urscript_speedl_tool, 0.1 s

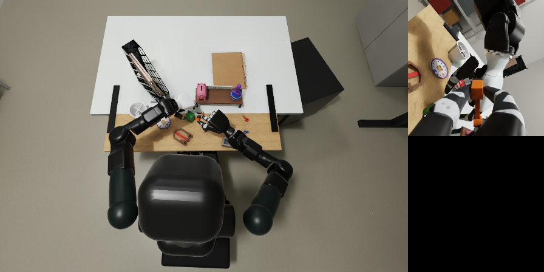R -20 915 399, -91 21 37, 1 -85 52, 13, tips 6 57 209, 13 87 202, -3 55 138, -25 64 135, -47 75 136. L -66 1035 490, 23 97 -13, 65 -5 76, 59, tips 5 35 182, 15 144 186, 25 88 133, 47 96 126, 69 107 120. Camera 1120, 1 95 32, 100 -1 0

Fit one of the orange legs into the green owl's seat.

speedl(in_tool([0.000, 0.000, 0.000, 0.00, 0.00, 0.00]), a=5) # right
rq_move(255) # right
set_thumb([0.000, 0.000, 0.000]) # right
set_index([0.000, 0.000, 0.000]) # right
set_middle([0.000, 0.000, 0.000]) # right
set_ring([0.000, 0.000, 0.000]) # right
set_little([0.000, 0.000, 0.000]) # right
speedl(in_tool([0.010, -0.008, 0.039, -0.04, 0.01, -0.03]), a=5) # left
rq_move(78) # left
set_thumb([0.000, 0.000, 0.000]) # left
set_index([0.000, 0.000, 0.000]) # left
set_middle([0.000, 0.000, 0.000]) # left
set_ring([0.000, 0.000, 0.000]) # left
set_little([0.000, 0.000, 0.000]) # left
